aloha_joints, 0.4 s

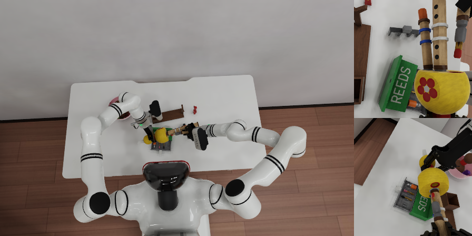R joints 48 55 -155 -110 -80 -22 113, 307 -90 200, 20 59 -78, 90 21 39, 16. L joints -77 -89 156 47 58 76 -132, 298 79 146, -31 -22 -92, -92 -15 35, 30. Camera 42 -31 1300, 30 -2 -95, -6 -100 0
[-1.350, -1.561, 2.729, 0.817, 1.017, 1.332, -2.312, 0.48, 0.835, 0.953, -2.705, -1.911, -1.390, -0.391, 1.976, 0.26]

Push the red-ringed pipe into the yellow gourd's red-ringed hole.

[-1.372, -1.584, 2.729, 0.790, 1.021, 1.343, -2.316, 0.00, 0.850, 0.959, -2.687, -1.895, -1.367, -0.407, 1.947, 0.00]
